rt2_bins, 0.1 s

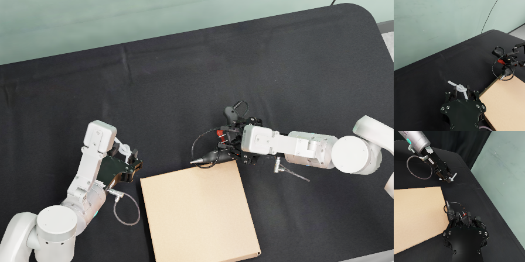R 494 -88 115, 49 71 -51, 87 -34 36, 27. L 516 118 84, 68 -44 -58, -54 -84 0, 32. Camera 173 42 976, 37 -8 -92, -21 -98 0

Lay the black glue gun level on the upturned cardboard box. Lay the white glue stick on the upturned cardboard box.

0 123 130 128 129 127 131 255 124 126 128 128 127 125 255
